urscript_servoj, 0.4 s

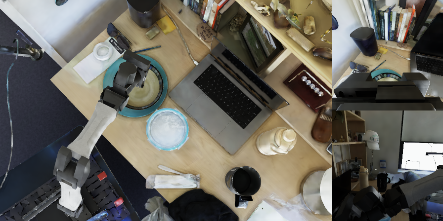R joints 27 120 99 -14 2 1, 517 253 140, 74 33 -58, 41 -91 1, 25. Camera 366 -99 1454, 10 13 -99, 80 -60 0
servoj([0.4651, 2.0933, 1.7241, -0.2495, 0.0381, 0.0165])
rq_move(170)

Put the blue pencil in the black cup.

servoj([0.5088, 2.2937, 1.9192, -0.2262, 0.0678, 0.0372])
rq_move(166)
